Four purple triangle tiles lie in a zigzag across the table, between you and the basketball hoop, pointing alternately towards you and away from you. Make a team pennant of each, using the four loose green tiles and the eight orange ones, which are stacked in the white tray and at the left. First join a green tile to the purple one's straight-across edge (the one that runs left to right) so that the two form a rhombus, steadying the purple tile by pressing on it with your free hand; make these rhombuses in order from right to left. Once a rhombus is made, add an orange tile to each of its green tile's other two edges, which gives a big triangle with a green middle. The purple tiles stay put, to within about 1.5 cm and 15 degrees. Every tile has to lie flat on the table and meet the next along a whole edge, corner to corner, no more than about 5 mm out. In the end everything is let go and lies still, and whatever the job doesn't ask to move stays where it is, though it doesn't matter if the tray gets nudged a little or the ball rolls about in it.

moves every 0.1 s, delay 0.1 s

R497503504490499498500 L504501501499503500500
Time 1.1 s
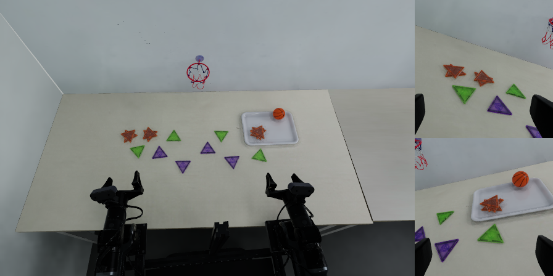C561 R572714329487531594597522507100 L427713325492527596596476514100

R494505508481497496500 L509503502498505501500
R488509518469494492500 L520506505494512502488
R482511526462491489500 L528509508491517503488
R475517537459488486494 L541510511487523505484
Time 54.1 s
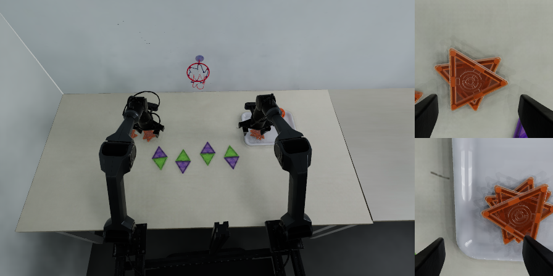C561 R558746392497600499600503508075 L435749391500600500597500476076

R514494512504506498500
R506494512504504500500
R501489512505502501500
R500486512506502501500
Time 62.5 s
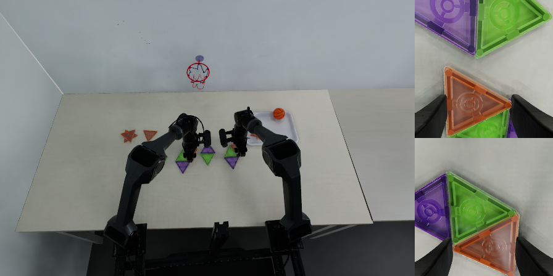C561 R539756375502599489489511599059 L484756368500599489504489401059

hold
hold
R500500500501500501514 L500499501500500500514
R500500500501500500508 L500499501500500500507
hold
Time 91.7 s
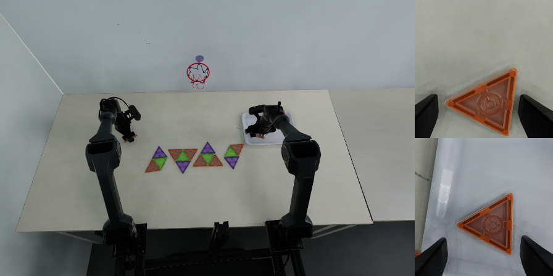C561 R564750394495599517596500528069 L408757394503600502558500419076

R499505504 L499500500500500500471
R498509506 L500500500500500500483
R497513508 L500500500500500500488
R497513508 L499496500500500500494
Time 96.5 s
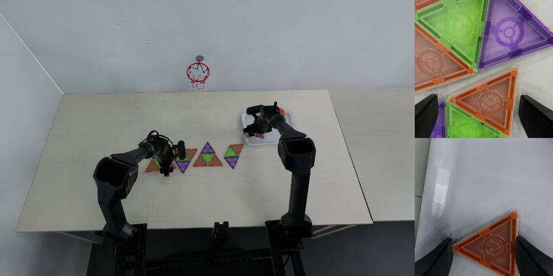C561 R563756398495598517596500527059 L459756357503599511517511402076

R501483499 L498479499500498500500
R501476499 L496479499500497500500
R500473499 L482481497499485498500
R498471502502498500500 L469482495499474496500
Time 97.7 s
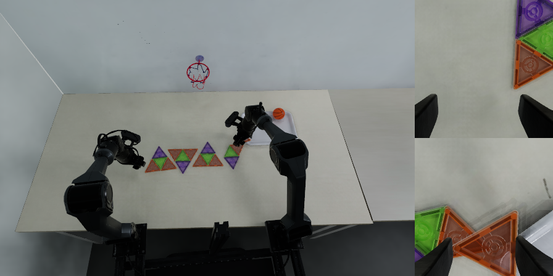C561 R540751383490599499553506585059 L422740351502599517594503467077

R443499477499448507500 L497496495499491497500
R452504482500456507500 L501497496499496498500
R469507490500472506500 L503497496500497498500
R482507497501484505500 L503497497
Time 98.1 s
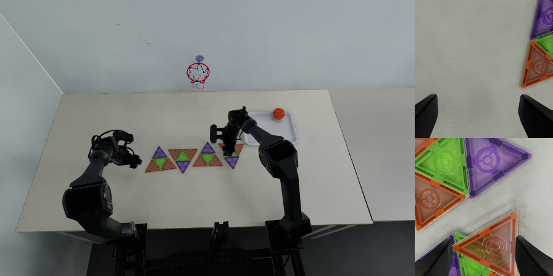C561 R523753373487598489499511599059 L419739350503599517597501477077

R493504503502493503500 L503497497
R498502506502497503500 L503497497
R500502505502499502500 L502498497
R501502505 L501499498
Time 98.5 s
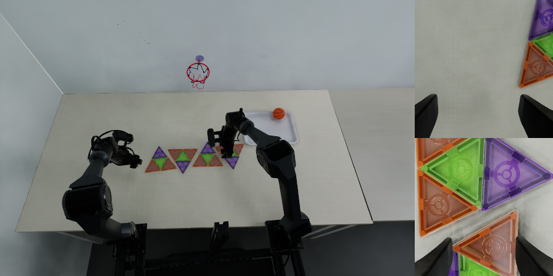C561 R521755372486598487490512599059 L420738350503598518598501478077

R502502505
R501498505
R501498505
R501498504
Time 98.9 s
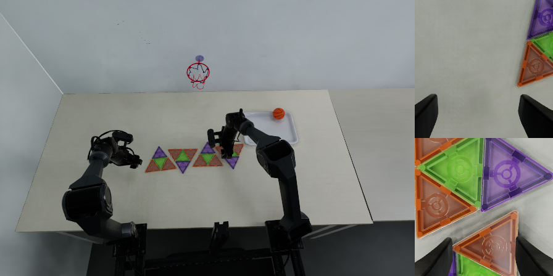C561 R522756372486598487490511599059 L420738350504598517598500479077

R501498505
R501498504
R500498503
R499498502
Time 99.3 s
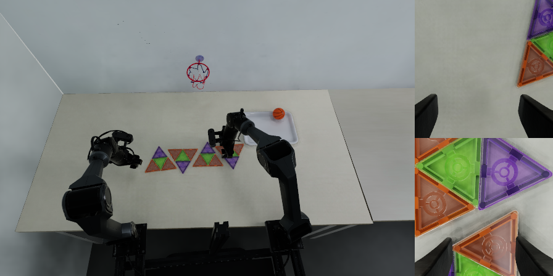C561 R522756373485598488490511599059 L420738350504598517598500479077

R499498501
R499498501
R499498501
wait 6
R499499501500500500514
R499499501500500500508
hold
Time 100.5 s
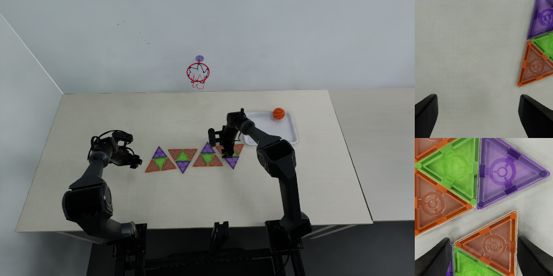C561 R522756373485598488490510599066 L420738350504598517598500479077

hold
hold
hold
hold
R500499499500500500510
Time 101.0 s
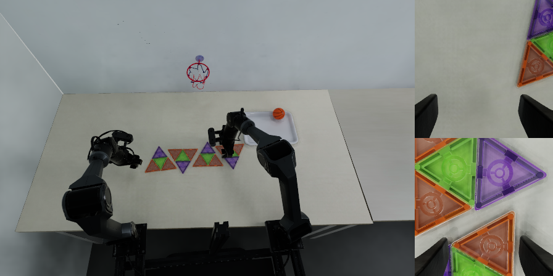C561 R522756374484598489490510599067 L420738350504598517598500479077

R500497499500500500510
R500490499500500500506
R501484499
R502481498
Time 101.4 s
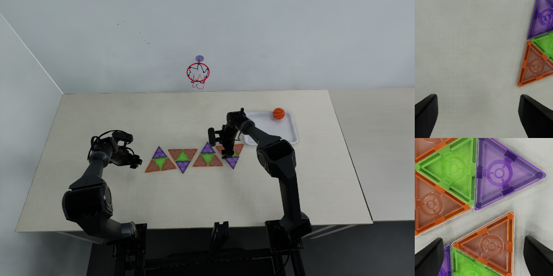C561 R522755374484598489490510599076 L420738350504598517598500479077

R503480497499502500500
R516483494499512498500
R528486491499523496500
R545486486500538494500
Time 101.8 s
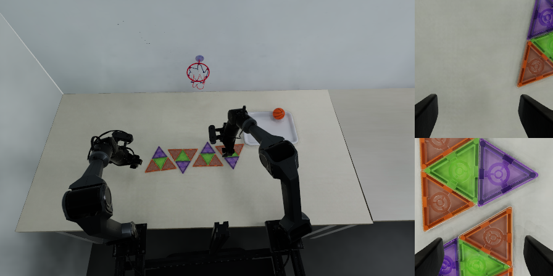C561 R523750373484598489496511599076 L420738350504598517598500479077

R557486484502548493500
R565484483504556494500
R569483482506560495500
R565484483508558498500
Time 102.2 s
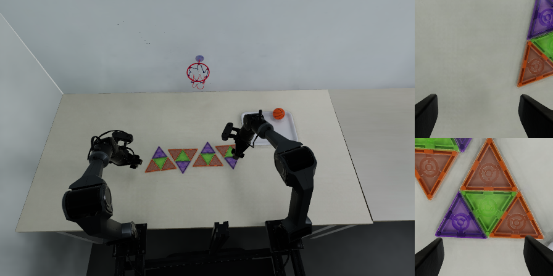C561 R540744368487599498547508588076 L420738350504598517598500479077

R561485484509555499500
R547489488508543500500
R536492491507532501500
R520495495505518500500
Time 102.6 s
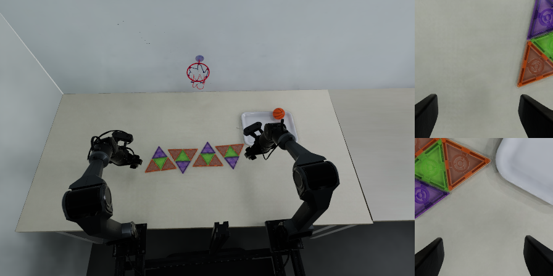C561 R558740363492599512588502548076 L420738350504598517598500479077

R510498498503508500500
R505499499502502499500
R504500499
R504500499
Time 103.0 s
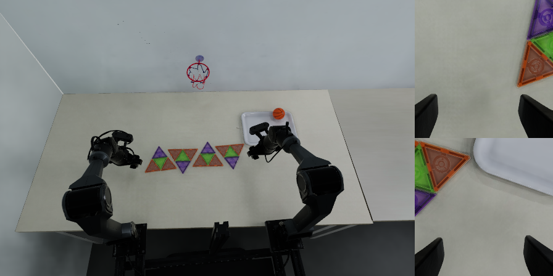C561 R561739363492599516592501538076 L420738350504598517598500479077

R503500499
R503500499
R502500499
hold
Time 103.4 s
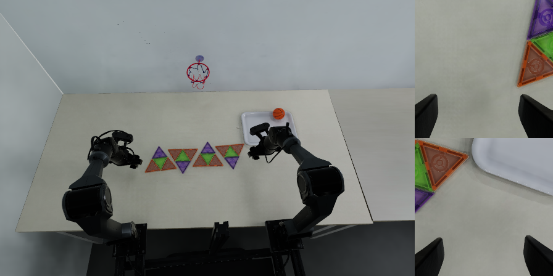C561 R562739363493598516592500539076 L420738350504598517598500479077

hold
hold
hold
hold
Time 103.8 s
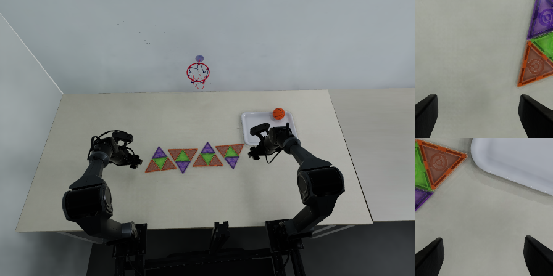C561 R562739363493598516592500539076 L420738350504598517598500479077

hold
hold
hold
hold
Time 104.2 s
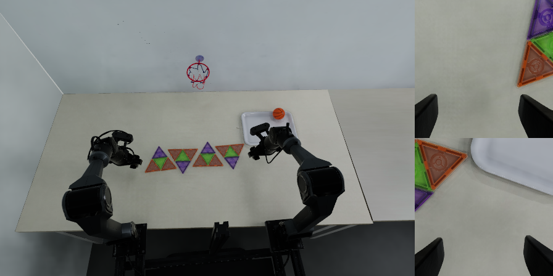C561 R562739363493598516592500539076 L420738350504598517598500479077

hold
hold
hold
hold
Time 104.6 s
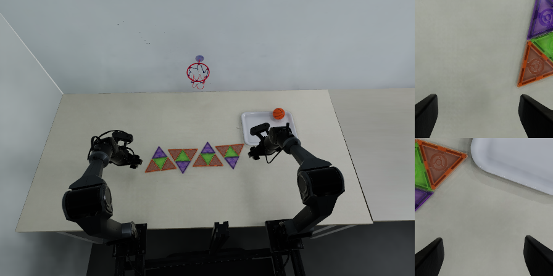C561 R562739363493598516592500539076 L420738350504598517598500479077

done
